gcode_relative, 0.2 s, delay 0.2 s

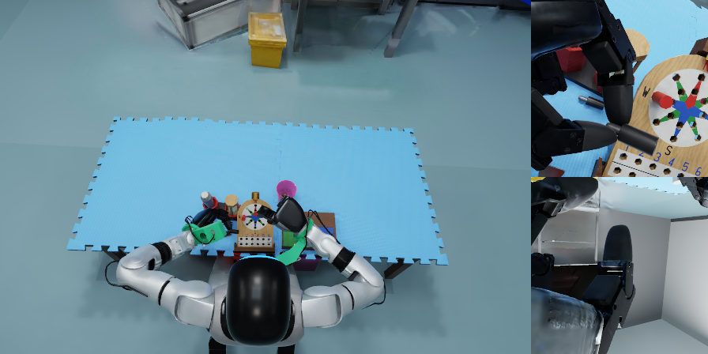R 271 -15 222, 49 55 -68, 11 74 67, 28, tips 6 68 126, 2 106 119, -42 46 51. L 270 102 111, -16 -74 -66, -96 28 -7, 5, tips -3 -84 124, -3 -95 120, -46 -48 60. Camera -132 -2 1105, 52 -1 -85, 1 -100 2

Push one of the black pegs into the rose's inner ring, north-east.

T1 G91 G1 X4.4 Y9.6 Z-6.6 A0.4 B0.1 C0.0 S25.2
T2 G91 G1 X3.7 Y-9.7 Z11.9 A-3.7 B-0.5 C-2.8 S0.0
